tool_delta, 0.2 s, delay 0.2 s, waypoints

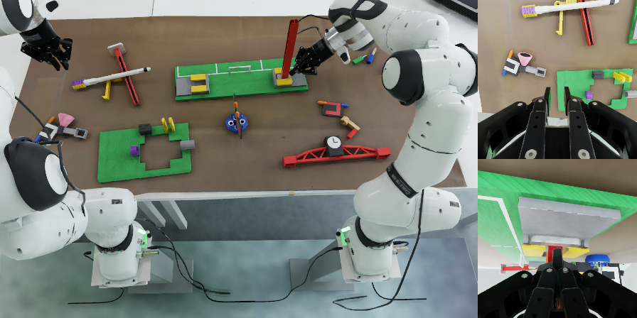R 197 1038 841, -73 65 -21, 30 2 -96, 0. L -515 770 653, 0 100 0, 100 0 9, 21. Camera 1089, -1 91 42, 100 1 0

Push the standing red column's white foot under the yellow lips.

R492498511501500504501 L500500500500501500501
